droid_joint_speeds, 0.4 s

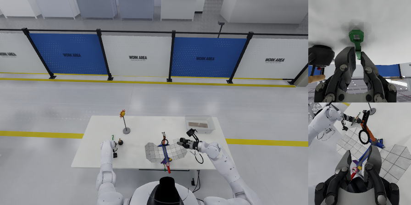R joints -56 -33 69 -112 6 -10 50, 447 -136 350, 40 84 -36, 71 -53 -46, 36. L joints 43 -67 -85 -40 -110 2 49, 585 468 20, 48 12 -87, -24 97 0, 10. Camera -101 44 1323, 70 2 -71, 3 -100 0

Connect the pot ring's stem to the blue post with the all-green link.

[0.00, 0.00, 0.00, 0.00, 0.00, 0.00, 0.00, 0.69, 0.07, 0.05, -0.04, -0.33, -0.03, -0.05, 0.25, 1.00]
